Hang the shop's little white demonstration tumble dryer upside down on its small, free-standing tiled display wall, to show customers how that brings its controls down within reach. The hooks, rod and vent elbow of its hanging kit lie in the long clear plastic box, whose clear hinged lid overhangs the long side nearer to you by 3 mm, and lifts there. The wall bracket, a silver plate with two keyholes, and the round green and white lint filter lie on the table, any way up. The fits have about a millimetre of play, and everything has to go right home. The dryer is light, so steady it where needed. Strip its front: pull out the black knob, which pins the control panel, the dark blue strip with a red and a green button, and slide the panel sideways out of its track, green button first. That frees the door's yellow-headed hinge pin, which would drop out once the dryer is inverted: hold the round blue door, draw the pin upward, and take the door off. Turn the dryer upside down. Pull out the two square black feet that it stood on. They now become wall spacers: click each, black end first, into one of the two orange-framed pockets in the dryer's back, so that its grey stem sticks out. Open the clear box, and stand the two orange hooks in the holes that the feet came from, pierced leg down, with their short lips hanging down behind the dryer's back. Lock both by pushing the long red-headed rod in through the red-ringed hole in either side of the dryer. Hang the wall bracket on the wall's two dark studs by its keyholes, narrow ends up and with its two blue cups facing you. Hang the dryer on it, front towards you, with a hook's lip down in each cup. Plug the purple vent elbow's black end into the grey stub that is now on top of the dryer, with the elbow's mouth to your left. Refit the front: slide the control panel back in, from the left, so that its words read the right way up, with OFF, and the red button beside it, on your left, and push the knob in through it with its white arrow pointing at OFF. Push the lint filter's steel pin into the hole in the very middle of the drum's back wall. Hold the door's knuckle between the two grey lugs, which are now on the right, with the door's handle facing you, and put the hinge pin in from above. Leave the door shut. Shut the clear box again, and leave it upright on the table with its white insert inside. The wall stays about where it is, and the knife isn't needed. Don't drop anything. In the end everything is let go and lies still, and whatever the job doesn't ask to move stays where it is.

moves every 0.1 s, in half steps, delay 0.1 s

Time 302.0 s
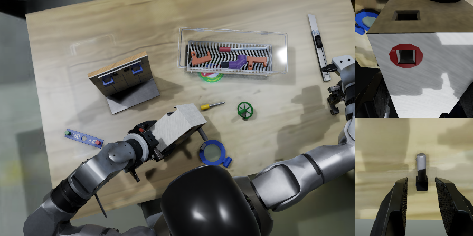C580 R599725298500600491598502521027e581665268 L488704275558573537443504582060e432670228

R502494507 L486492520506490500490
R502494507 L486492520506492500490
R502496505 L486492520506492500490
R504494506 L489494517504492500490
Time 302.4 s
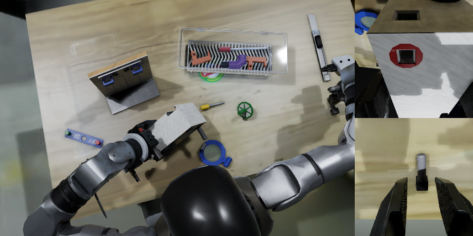C580 R599725298500600491598502521027e581665268 L488704275558573537443503582060e432670228

R502496507 L489494517504492500490
R504508508504498500500 L490494515504492500490
R504518508505494498500 L490494515504494500490
R505524508507492498500 L490494515504494501490
R505514510505494498500 L490494515504494501490
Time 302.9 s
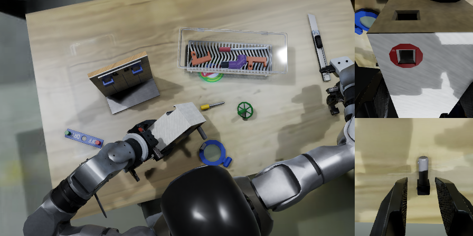C580 R599728298500600492597502522027e582666268 L488704275557573538442503582060e432670228

R505512510505496498500 L490494515504494500490
R508508507 L491494514504494500490
R509510504 L491494514504494500490
R507508505 L490492515504494501490
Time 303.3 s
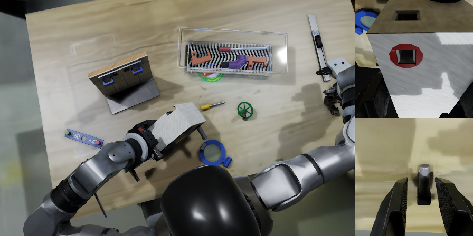C580 R599731298500600493597502525027e582669267 L488704275557573538442503582060e432670228

R507508505 L490494515504494501490
R507508505 L490494515504494501490
R507504505 L491494514504494500490
R507500505 L491494514504494500490
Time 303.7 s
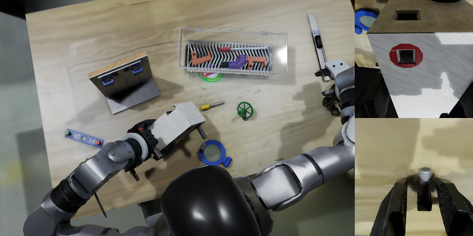C580 R599733298500600493597502525027e582670267 L488704275557573538442503582060e432670228

R507498505 L491494514504494500490
R507498505 L491494514504494500490
R507500505 L491494514504494500490
R505498504 L491494514504494501490
R505498504 L491494514504494501490
R505498504 L491494514504494501490
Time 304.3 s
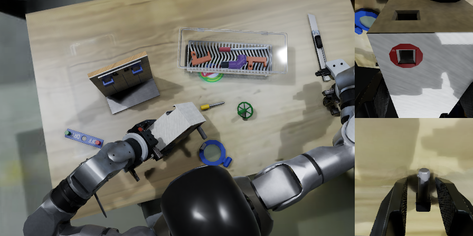C580 R599733298500600494597501525027e582670268 L488704275557573538442503582060e432670228

R506498502 L491494514504494500490
R506498502 L491494514504494500490
R505498504 L491494514504494500490
R503500503 L493492514506494500490
R505498504 L493492514506494502490
R505498504 L493494512
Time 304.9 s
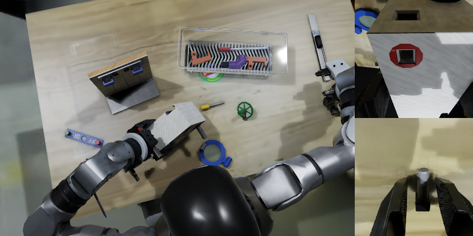C580 R599733298500600494597501525027e582670267 L487704276557572539442503581060e432670228

R505498504 L494496511
R505498504 L495496507
R505498504 L495496507
R505498504 L495496507
R505498504 L495496507
R503500503 L495496507
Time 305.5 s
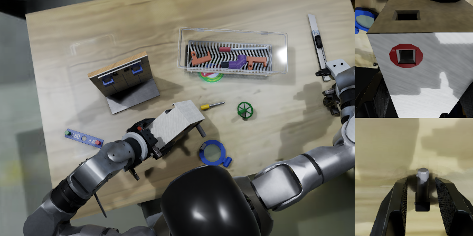C580 R599733299500600494597501525027e582670268 L487704276556572540441502581060e432670228

L495496507
L495496507
L495496507
L496498505
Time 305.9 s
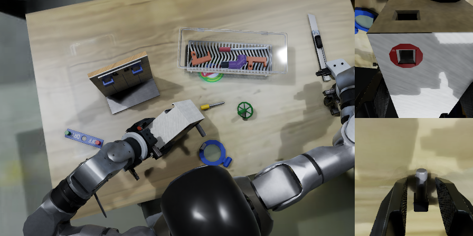C580 R599733299501600494597501525027e582670268 L487704276556572540441501581060e432670228

L497498503
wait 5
R499502497
R496506494497498501500
R494506493
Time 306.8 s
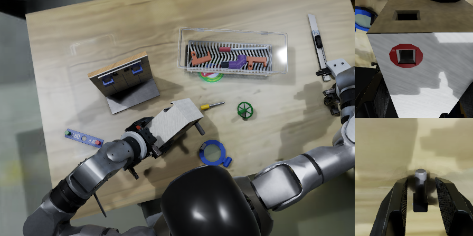C580 R600733299501600495597500525027e582670268 L486703277556572541440501580060e432670228

R496506492
R496506494
R496506494
R496506492
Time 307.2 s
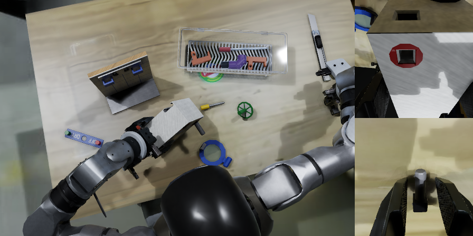C580 R600733299502600495597500525027e582670267 L486703277556572541440501580060e432670228

R496506494
R496506494
R496506492
R496506494
R496506494
R496506494
R496506494
R496506494
R496506494
R496506494499500504473
R496506494499500504473
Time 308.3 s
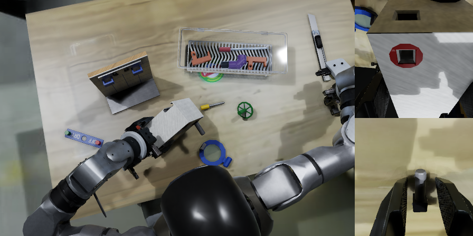C580 R599733299501600494597500525022e582670268 L486703277556572541440501580060e432670228

R500506496497500501485
R500506494498500499491
R500506494498500499491
R500506494498498499491
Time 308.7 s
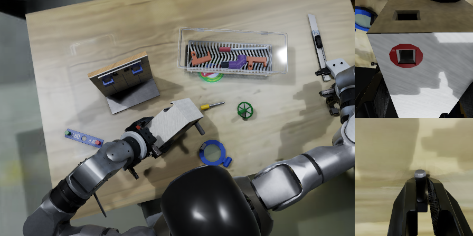C580 R599733299500600494597501525010e581670268 L486703277556572541440501580060e432670228

R500506494
R500506494
R500506494
R500506494
R500506494
R500506494
R500506494
R500506494
R500506494
R500506494
R500506494
R500506494
R500506494
R494476493499494504491
R488444491499488508491
R467446496503478520491
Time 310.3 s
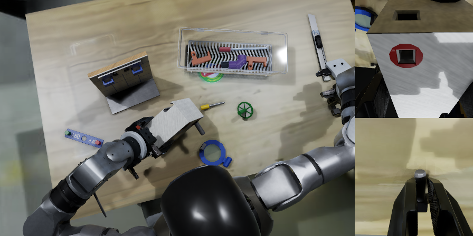C580 R600731297502600493596500527010e582669267 L486703277556572541440501580060e432670228

R446464514510468529491
R437486515512462537491
R442484512513460533491
R443484511515460533491
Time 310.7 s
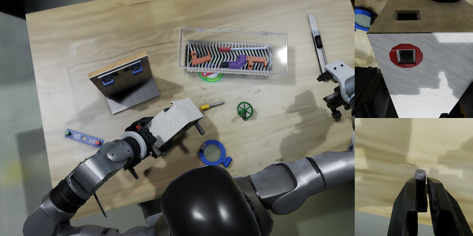C580 R595726296490599494590512543010e584662263 L486703277556572541440501580060e432670228

R442484506517460534491
R443484504518460532491
R449484500519462529491
R449482500519462529491
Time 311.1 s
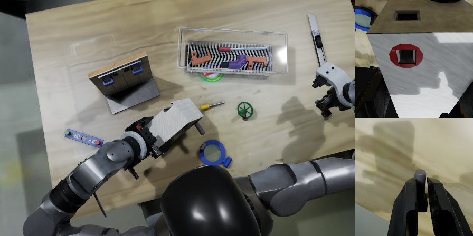C580 R587724295473596498575523563010e586662258 L486703277556572541440501580060e432670228

R447482499522462527491
R449482494520462527491
R450482492522462527491
R452482491522462526491
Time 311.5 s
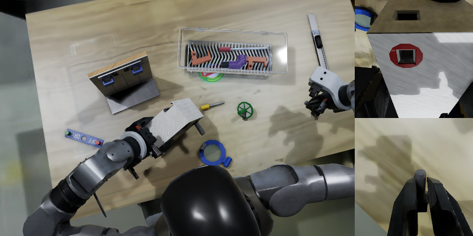C580 R579722295458591502556524579010e587664252 L486703277556572541440501580060e432670228

R452482486522464526491
R452480486525464524491
R452480486524464526491
R452480484525464524491e503504482
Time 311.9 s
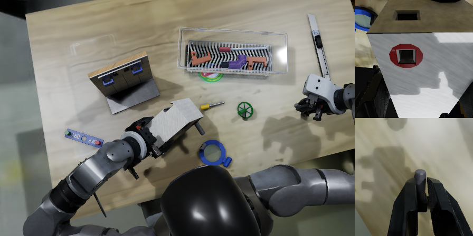C580 R571719293445583504535519591010e588667248 L486703277556572541440501580060e432670228

R451480484525464524491e501502485
R447478482527466525491
R446476484528466528491
R449476483529466526491
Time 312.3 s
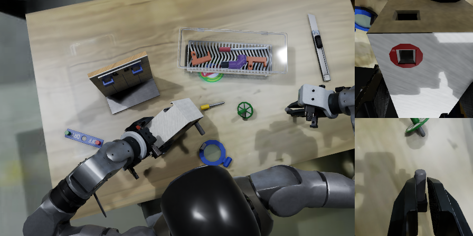C580 R564717290434575504514508599010e588669245 L486703277556572541440501580060e432670228

R450478479528466523491
R453480478528466521491e499504491
R453480476528466521491e500502496
R451476477530466524491
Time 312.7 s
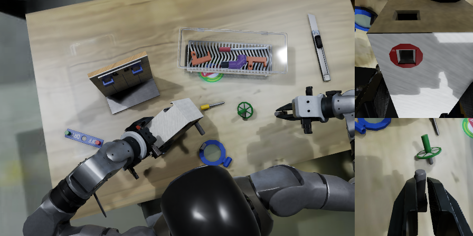C580 R556714287425566501494491599010e588672243 L486703277556572541440501580060e432670228

R450474479530468524491
R451474477530468522491
R454478474529466519491
R454478474529466519491e499502508
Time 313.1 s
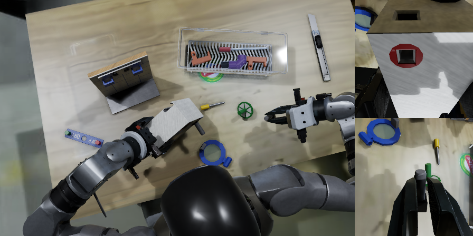C580 R548711284418557498478472594010e588675243 L486703277556572541440501580060e432670228

R454478474529464519491e500498513
R455478472531464520491
R454478474531468520491
R455478472530468518491
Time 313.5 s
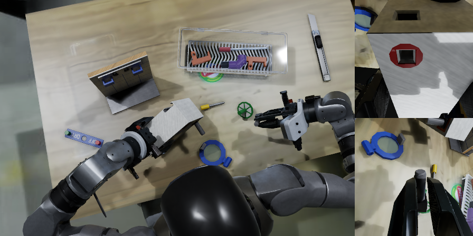C580 R541708281414549490464453581010e587676245 L486703277556572541440501580060e432670228

R455478472530466518491e497506514
R457478473530464518491e497506518
R457480471530464516491
R457478471529466515491
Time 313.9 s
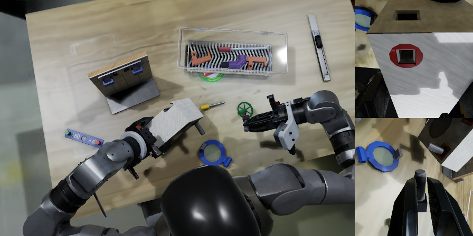C580 R534705278412545482455436562010e586679247 L486703277556572541440501580060e432670228

R458478469529466515491
R458478469529464515491
R457478471529464515491
R459478472527464514491
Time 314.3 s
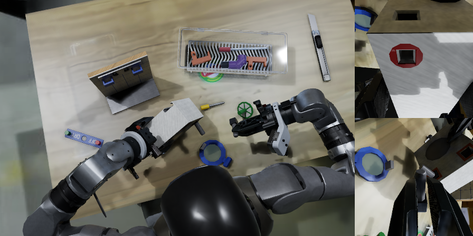C580 R526702274414543473450423538010e584682251 L486703277556572541440501580060e432670228

R460480470527464514491
R461480468527464514491
R461480468527464512491
R463480469526464512491
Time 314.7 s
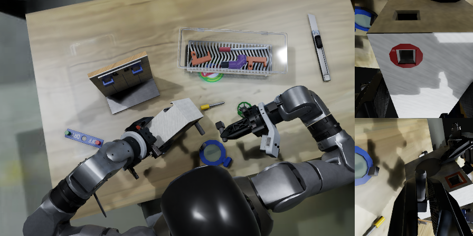C580 R519699271417543463450414513010e582686258 L486703277556572541440501580060e432670228

R463482469526462510491
R464482470524464509491
R470486472521468508491
R477488476515474506491
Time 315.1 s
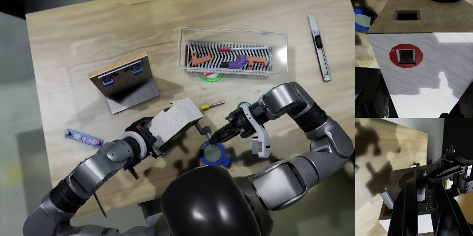C580 R513696268423546455455412486010e577687265 L486703277556572541440501580060e432670228

R480492484509480505491
R485492490507484505491
R486494493503488503491
R489494496503490503491
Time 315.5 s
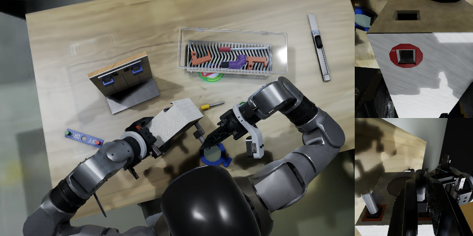C580 R509695266427548450460412475010e574688270 L486703277556572541440501580060e432670228

R489494496501490503491
R489494496503490503491e491492518
R489494496503490503491
R493496495501494503491
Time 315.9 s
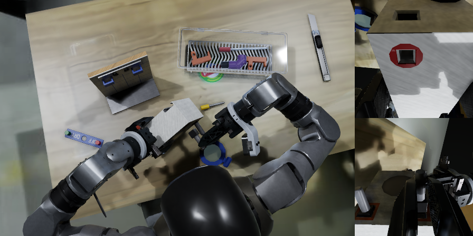C580 R507695267429549449461413470010e572688273 L486703277556572541440501580060e432670228

R496494494
R498494493
R498494493
R498494493
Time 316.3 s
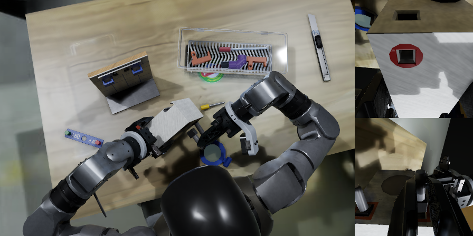C580 R506695267430549449462413469010e571687274 L486703277556572541440501580060e432670228

R498494493
R500492494
R500492494
R500492494
R500494494
R500494494
R500494494
R500492494
R500494494
R500494494
R500494496
R500494496
R500494496
R500494496
R496494499495496502491
R495498502492494504491
R493502508490494503491
R495504509490494503491
